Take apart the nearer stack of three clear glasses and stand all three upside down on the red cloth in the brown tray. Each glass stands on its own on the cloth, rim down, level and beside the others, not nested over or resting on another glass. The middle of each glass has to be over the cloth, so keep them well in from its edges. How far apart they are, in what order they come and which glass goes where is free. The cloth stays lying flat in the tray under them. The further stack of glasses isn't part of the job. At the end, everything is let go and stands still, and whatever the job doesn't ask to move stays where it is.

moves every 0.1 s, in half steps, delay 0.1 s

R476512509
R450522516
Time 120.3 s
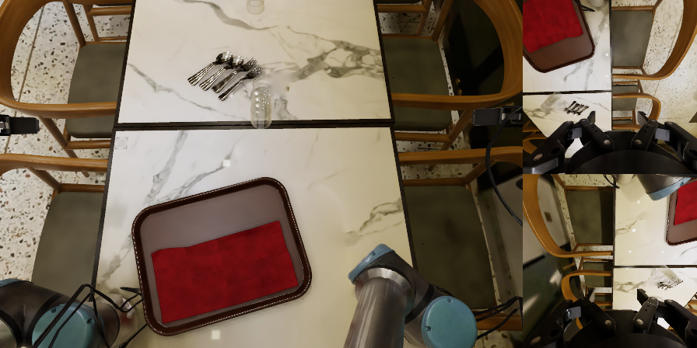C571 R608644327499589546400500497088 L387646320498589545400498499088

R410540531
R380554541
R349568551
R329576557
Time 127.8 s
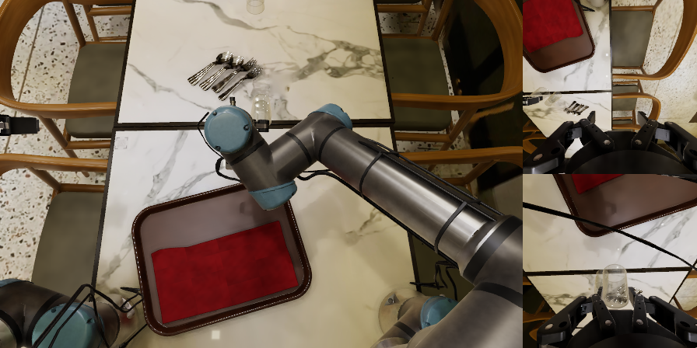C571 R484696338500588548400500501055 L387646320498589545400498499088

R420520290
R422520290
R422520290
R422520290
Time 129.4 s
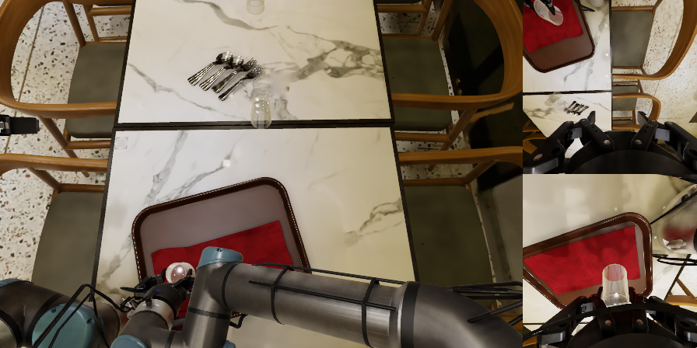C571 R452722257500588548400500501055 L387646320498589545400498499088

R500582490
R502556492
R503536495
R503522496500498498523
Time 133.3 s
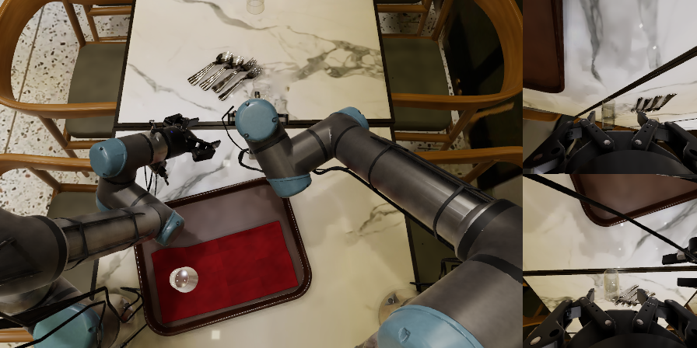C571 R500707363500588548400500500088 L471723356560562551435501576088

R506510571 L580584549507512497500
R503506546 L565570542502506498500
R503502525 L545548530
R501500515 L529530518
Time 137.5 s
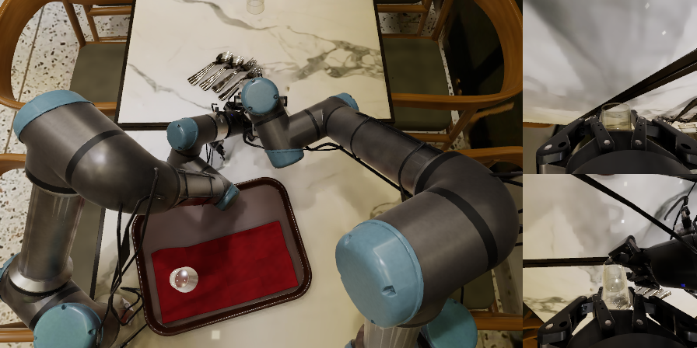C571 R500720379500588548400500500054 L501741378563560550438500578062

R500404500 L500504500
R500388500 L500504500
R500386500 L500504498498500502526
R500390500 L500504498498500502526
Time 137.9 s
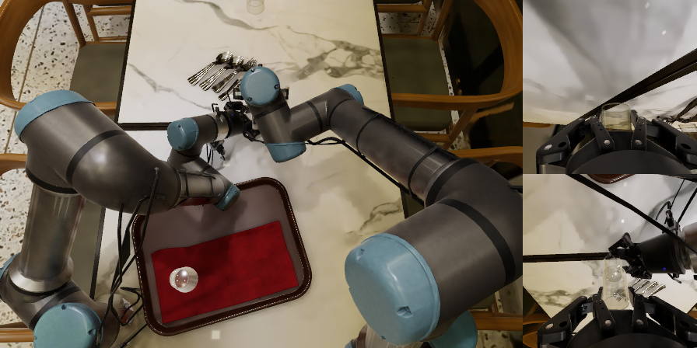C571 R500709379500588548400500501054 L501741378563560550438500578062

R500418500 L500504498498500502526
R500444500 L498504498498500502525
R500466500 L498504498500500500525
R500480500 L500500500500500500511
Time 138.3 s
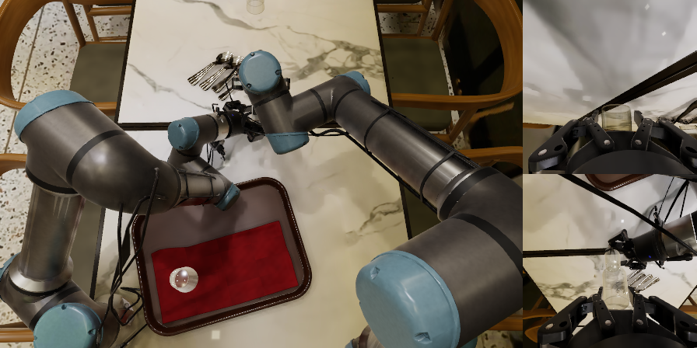C571 R500700379500588548400500500054 L501742378563560549438500578088

R500490502
hold
hold
R500506500
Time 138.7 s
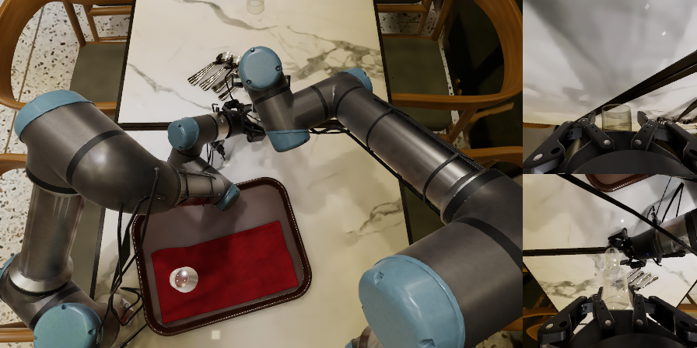C571 R500698379500588548400500501054 L501742378563560549438500578088

R500506500
R500506500
R500506500
R500506500
R500506500
R500506500
R500506500
R500508498
R500506498
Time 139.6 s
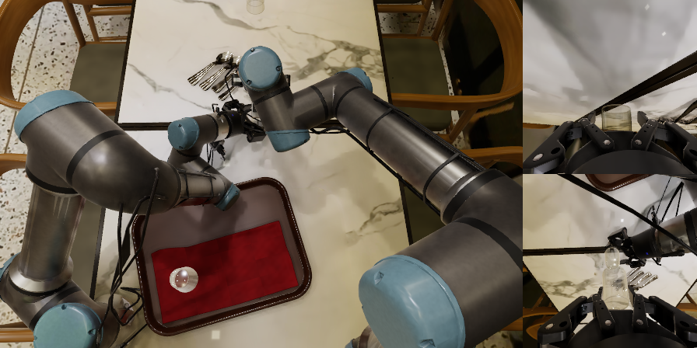C571 R500698379500588548400500500054 L501742378563561549438500578088

R500504500
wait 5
R498490481 L480492486
R498480461 L461484470
R496478420 L430470445
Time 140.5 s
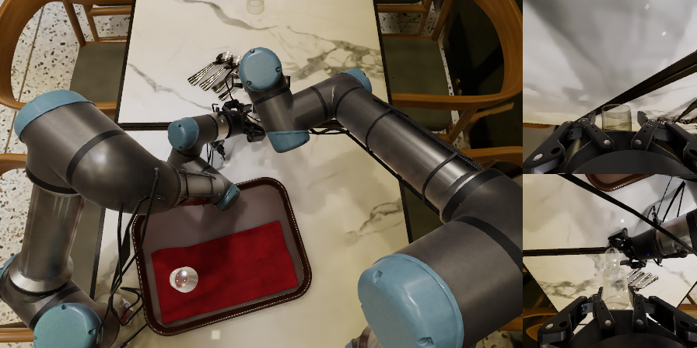C571 R500698377500588548400500500054 L499741377563560549438500578088

R495480383 L405456426500496500500
R495486344 L379434414496492501500
R495492313 L360416406493486503500
R493496294 L347396408491480504500
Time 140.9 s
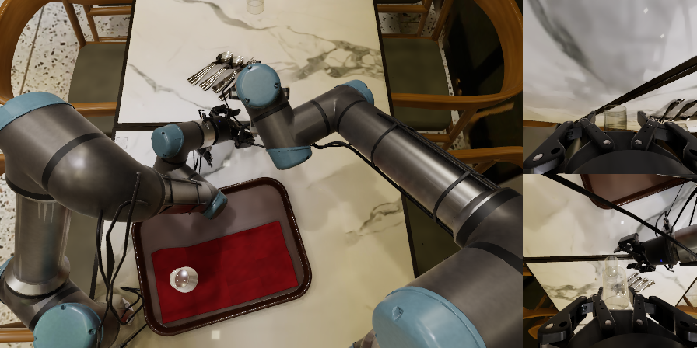C571 R499696360500588548400500500054 L486734368561561550436501577088

R491500282 L341382411489474506500
R484504278 L338372414486470507500
R480506276 L339366418484468509500
R470510276 L339362420484466509500
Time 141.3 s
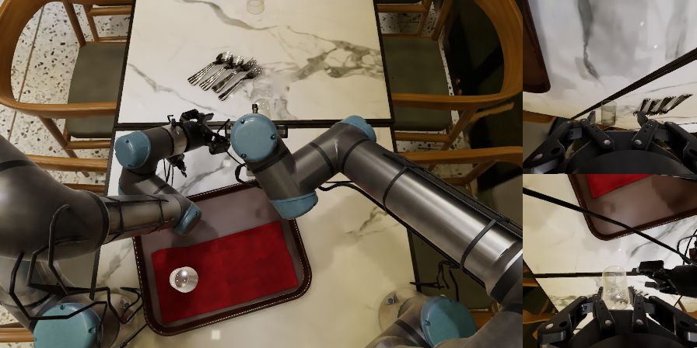C571 R497696338500588548400500500054 L470721359554565553429502570088

R464512276 L338362422482464509500
R455514279 L338360422482462511500
R449516279 L338360422482460511500
R442520282 L336360422482458511500
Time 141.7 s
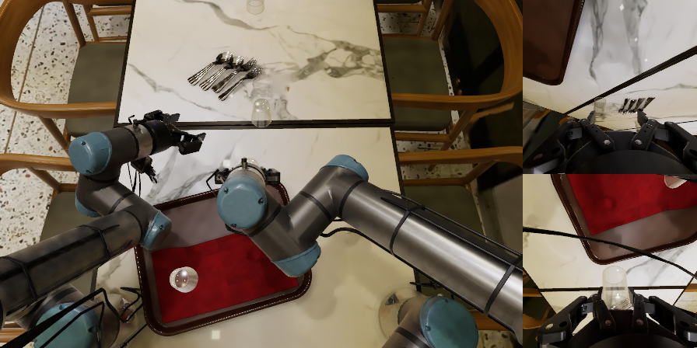C571 R492698311500588548400500500054 L451703350544571556419504558088

R436522283 L336360422480456510500
R433536288 L336360422480456510500
R430548292 L338358422480456510500
R434576311 L338356422480456510500
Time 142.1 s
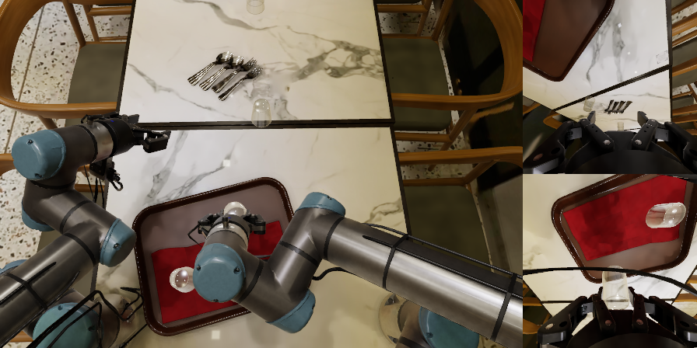C571 R484701285500588548400500500054 L432686342530577556410505542088

R439598328 L338356422480458510500
R455620369 L338356422482458511500
R468634406 L341356421482460511500
R481632441 L348364424482460511500
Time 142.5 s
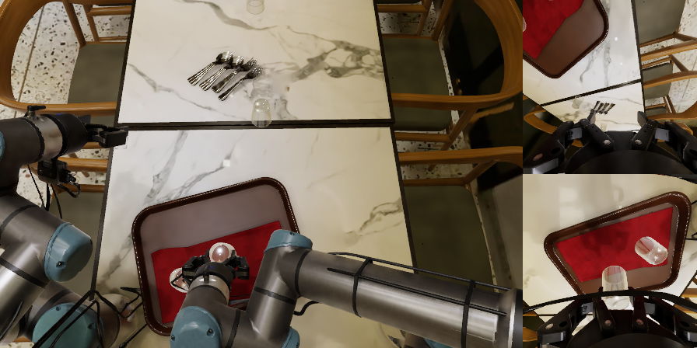C571 R477713266500588548400500500054 L413669333517582554403503526088

R493624466 L357370428482462511500
R497600483 L374386436484464509500
R500580490 L387398443484468507500
R501552496 L408418453486470507500
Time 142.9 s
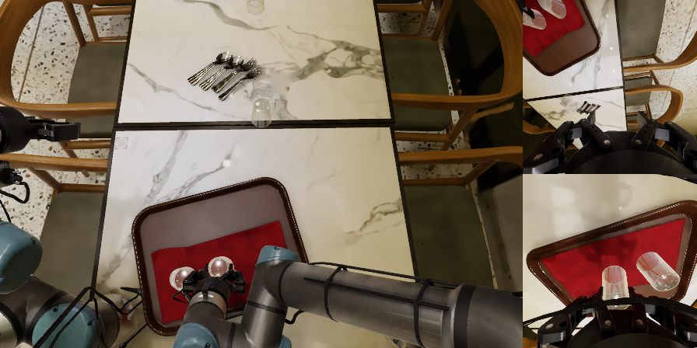C571 R476727262500588548400500500054 L396654325506587550401500510088

R503532496 L424432462489474506500
R502518498500500500524 L448454473491480504500
R502508498500500500524 L467472483495488503500
R502504498500500500524 L482486490496492501500
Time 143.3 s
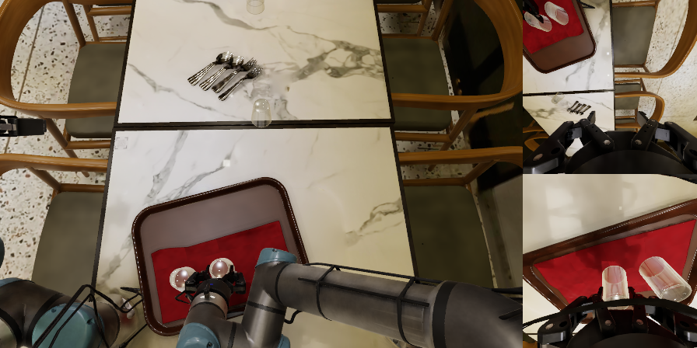C571 R476731262500588548400500500054 L388646321499589546400499500088

R502502498500500500524 L491494496
R502502498500500500523 L496498497
R502502498500500500505 L498500500
hold
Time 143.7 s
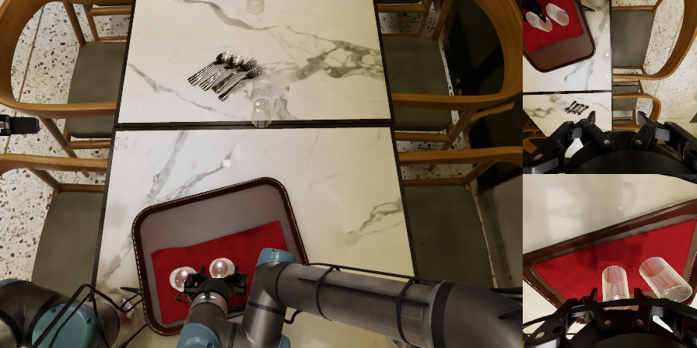C571 R476731262500588548400500500078 L387645320498589545400498499088

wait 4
R498478502
R498454502
R499416506
R500382510
R512372551
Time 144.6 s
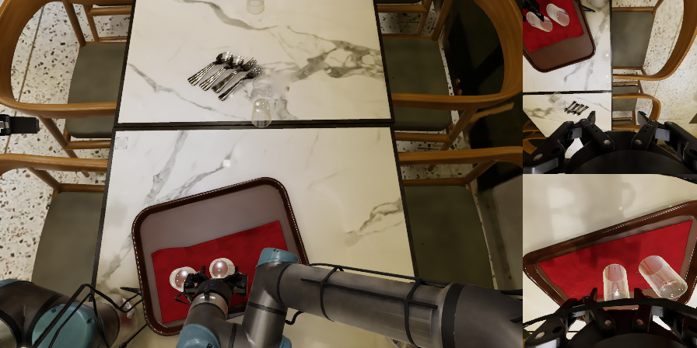C571 R476725262500588548400500500078 L387646320498589545400498498088

R524370593
R535398638500500500507
R545424670500500500507
R551454692500500500510
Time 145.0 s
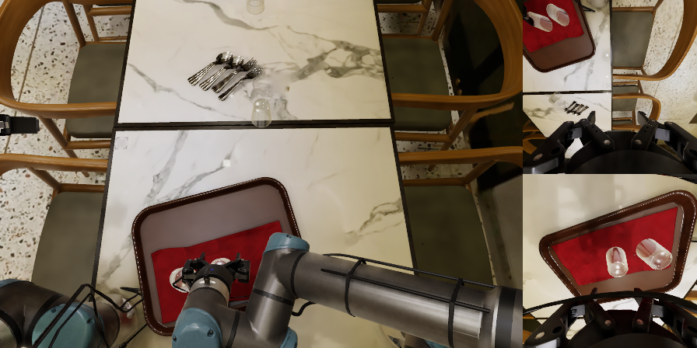C571 R480710277500588548400500500080 L387646320498589545400498498088

R555474705500500500510
R560488710500500500505
R559496712
R561500714
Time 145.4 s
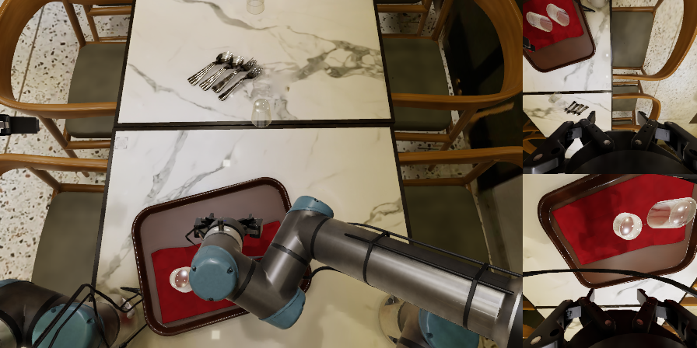C571 R486708301500588548400500500088 L387646320498589545400498498088

R561502714
R558502716
R558502718
R554508715
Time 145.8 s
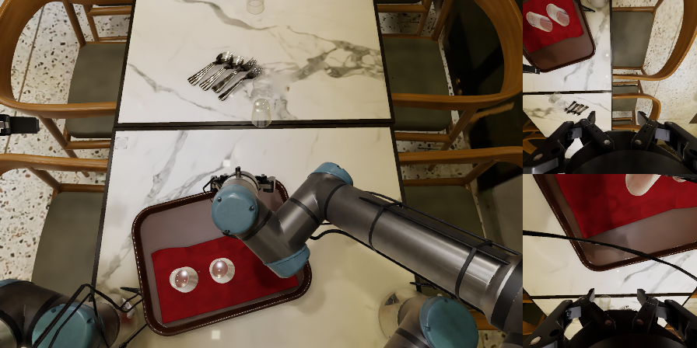C571 R493709327500588548400500500088 L387646320498589545400498498088

R553512715
R545520703
R539528691
R527534669
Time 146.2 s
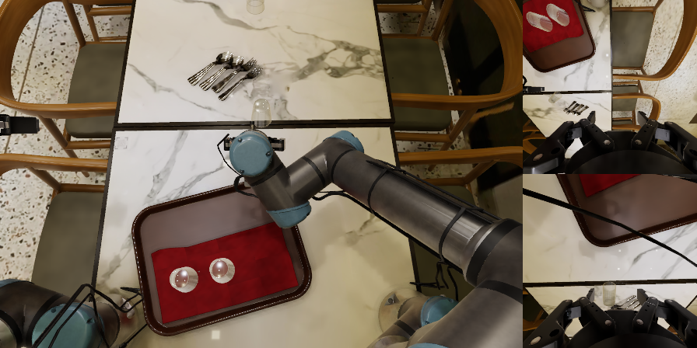C571 R498711348500588548400500500088 L387646320498589545400498498088

R519540649
R510538620
R507536597
R503526566
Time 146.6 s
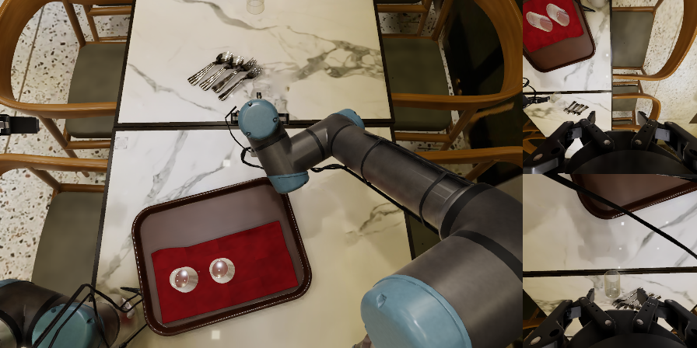C571 R500716366500588548400500500088 L387646320498589545400498498088

R501516543
R501508525
R501502515
R500500508
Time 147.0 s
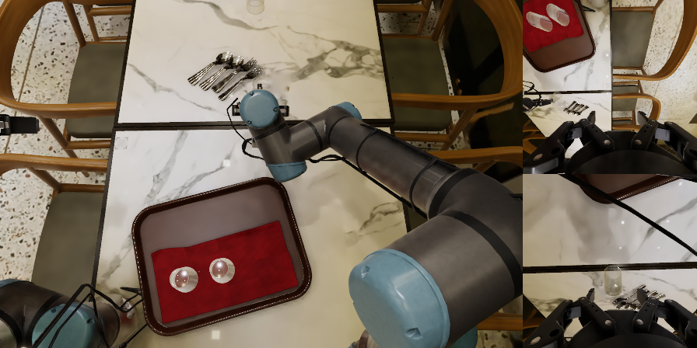C571 R500717370500588548400500500088 L387646320498589545400498498088

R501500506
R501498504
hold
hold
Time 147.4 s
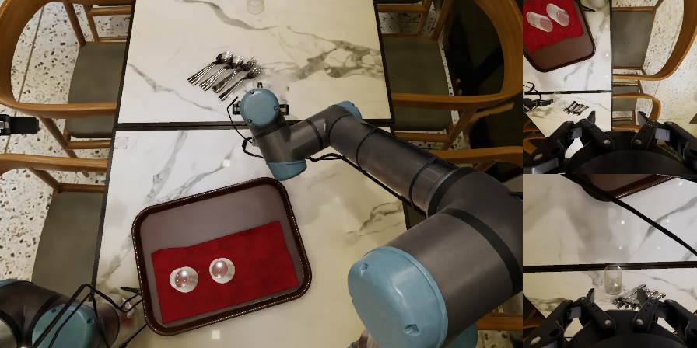C571 R500717370500588548400500500088 L387646320498589545400498498088

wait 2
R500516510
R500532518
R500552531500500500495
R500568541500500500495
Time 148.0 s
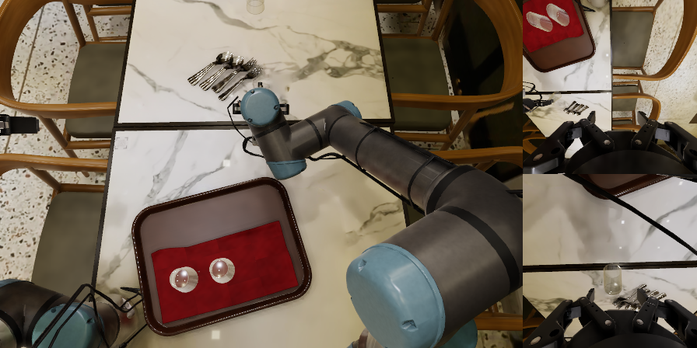C571 R500720372500588548400500500088 L387646320498589545400498498088

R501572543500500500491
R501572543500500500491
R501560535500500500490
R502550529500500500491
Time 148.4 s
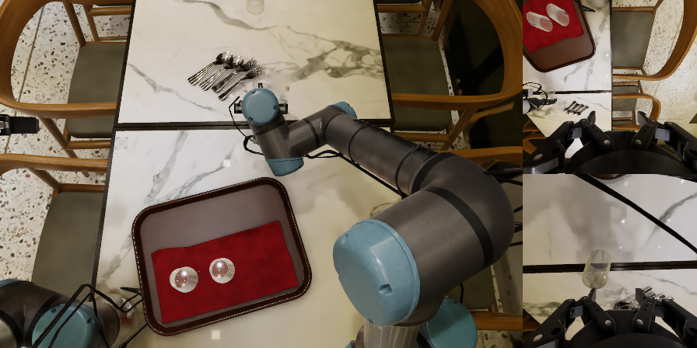C571 R500728377500588548400500500080 L387646320498589545400498498088

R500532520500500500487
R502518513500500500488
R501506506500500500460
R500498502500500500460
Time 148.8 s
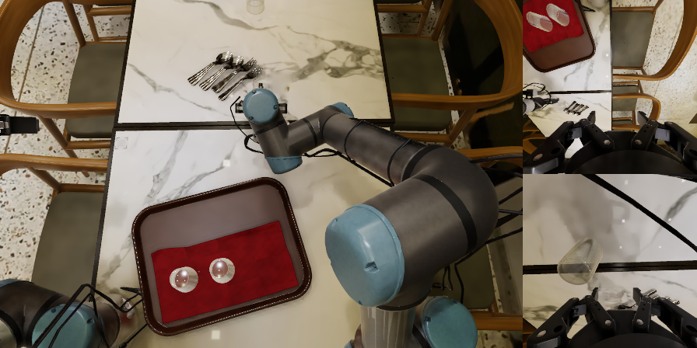C571 R500731379500588548400500500068 L387646320498589545400498498088

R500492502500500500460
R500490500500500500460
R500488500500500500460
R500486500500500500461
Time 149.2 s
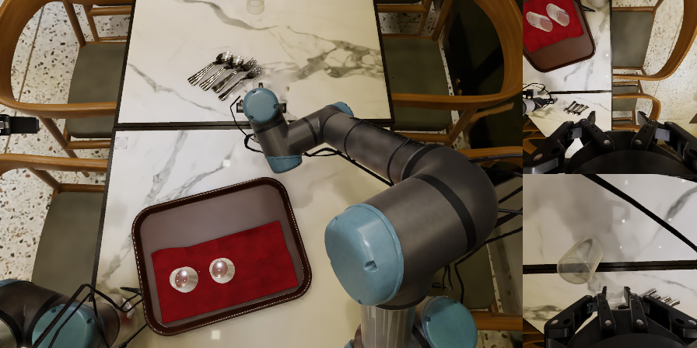C571 R500731379500588548400500500031 L387646320498589545400498498088

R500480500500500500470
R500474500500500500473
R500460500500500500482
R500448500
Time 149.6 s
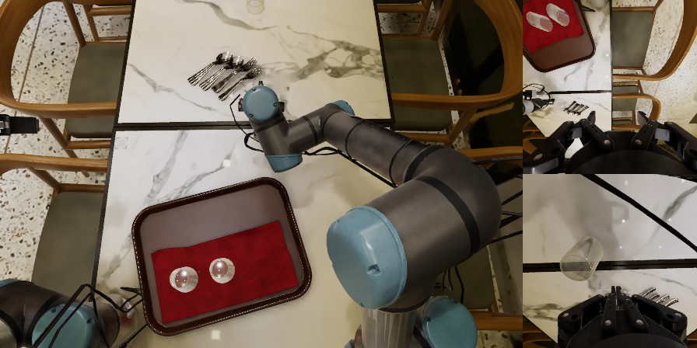C571 R500729379500588548400500500000 L387646320498589545400498498088

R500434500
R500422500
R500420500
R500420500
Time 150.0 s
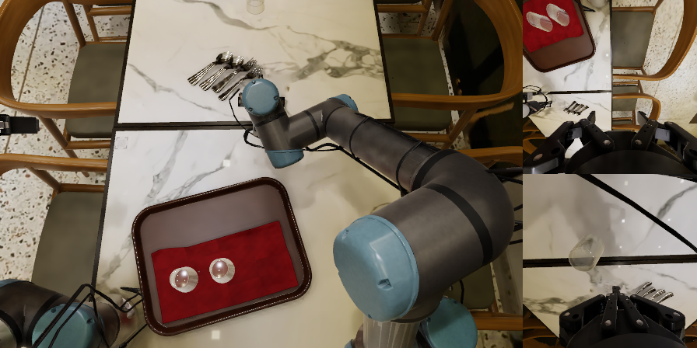C571 R500720379500588548400500500000 L387646320498589545400498498088

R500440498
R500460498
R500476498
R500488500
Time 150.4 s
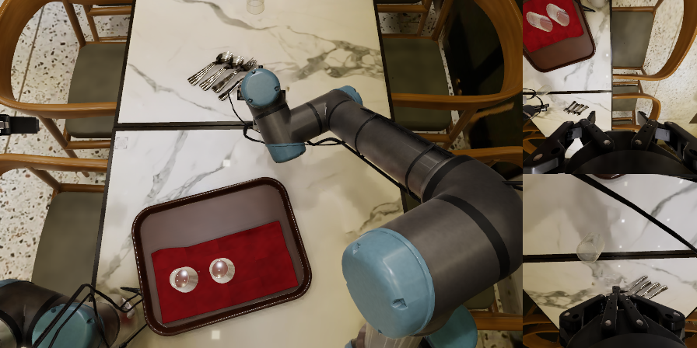C571 R500714379500588548400500500000 L387646320498589545400498498088

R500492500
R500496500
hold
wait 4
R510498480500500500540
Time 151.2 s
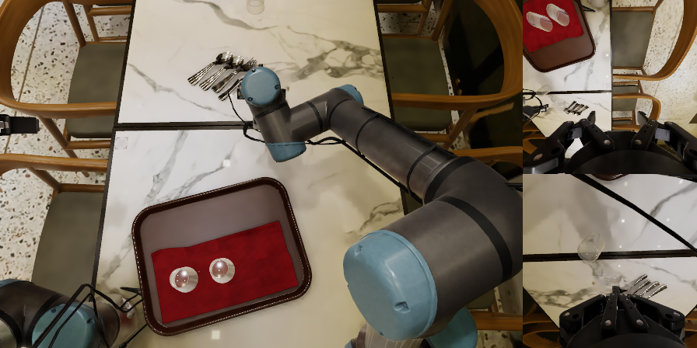C571 R500713379500588548400500500000 L387646320498589545400498498088

R522498460500500500540
R539500430500500500540
R553502411500500500540
R559504398500500500540
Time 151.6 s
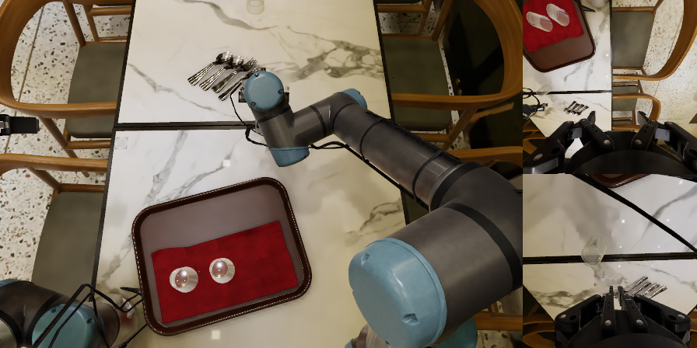C571 R504713373500588548400500500035 L387646320498589545400498498088

R563506390500500500540
R560510396500500500540
R556514405500500500540
R544520423500500500539
